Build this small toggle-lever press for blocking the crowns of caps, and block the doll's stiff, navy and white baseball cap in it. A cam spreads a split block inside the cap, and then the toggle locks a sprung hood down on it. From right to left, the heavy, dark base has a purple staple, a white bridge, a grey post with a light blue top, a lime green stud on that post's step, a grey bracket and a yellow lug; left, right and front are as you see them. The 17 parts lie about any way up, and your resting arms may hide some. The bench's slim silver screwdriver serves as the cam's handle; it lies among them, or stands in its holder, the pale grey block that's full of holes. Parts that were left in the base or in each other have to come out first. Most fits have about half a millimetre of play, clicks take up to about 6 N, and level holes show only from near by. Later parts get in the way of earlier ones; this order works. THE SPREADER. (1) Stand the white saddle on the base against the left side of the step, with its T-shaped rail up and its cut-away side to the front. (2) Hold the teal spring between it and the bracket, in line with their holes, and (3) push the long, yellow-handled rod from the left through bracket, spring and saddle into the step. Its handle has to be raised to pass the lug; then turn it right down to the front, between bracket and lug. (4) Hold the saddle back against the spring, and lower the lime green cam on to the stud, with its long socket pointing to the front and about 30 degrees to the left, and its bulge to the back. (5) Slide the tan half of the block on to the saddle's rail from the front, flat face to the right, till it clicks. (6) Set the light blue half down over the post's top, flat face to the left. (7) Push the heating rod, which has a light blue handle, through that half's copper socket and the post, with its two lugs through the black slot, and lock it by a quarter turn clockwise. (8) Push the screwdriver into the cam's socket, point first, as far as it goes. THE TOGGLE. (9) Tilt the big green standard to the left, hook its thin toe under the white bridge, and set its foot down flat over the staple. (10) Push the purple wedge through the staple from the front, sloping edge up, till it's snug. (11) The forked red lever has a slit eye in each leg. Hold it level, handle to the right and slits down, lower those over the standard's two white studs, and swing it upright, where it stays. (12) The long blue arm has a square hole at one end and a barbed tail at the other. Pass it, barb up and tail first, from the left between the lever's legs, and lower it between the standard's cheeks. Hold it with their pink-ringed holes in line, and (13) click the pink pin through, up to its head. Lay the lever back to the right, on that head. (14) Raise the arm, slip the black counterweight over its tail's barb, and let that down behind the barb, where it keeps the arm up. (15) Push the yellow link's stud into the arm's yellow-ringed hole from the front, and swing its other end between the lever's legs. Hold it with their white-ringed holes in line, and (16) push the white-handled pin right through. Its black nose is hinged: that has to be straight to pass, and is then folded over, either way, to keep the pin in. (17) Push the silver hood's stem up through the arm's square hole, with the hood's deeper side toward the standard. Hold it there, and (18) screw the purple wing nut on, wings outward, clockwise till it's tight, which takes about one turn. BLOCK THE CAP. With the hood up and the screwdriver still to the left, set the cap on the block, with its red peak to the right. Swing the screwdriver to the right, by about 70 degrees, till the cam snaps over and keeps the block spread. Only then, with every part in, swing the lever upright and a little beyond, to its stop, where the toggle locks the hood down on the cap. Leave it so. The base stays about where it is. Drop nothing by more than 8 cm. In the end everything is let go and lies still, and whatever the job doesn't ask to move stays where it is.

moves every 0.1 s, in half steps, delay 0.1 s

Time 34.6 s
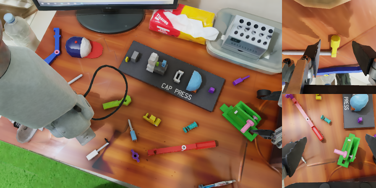C572 R567652288455587519544502590083e618568186 L438709314467587538420496440047e445555291

Le506496498
hold
L501500502499500498460
L503500501499500498460
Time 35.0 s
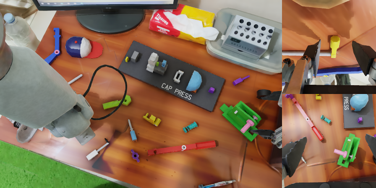C572 R567652288455587519544502590083e618568186 L438710314468587537420496440043e446555291

L501500502499500498461
L500502500500500500481
L500500500500500500487
L500500500500500500487
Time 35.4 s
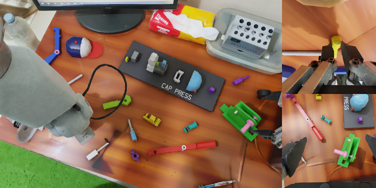C572 R567652288455587519544502590083e618568186 L438710314468587537420496440013e445554291

L500500500500500500487
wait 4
L500470500
L500440500
L500448500491496489490
L501472497484492476490
L495484504482486473490
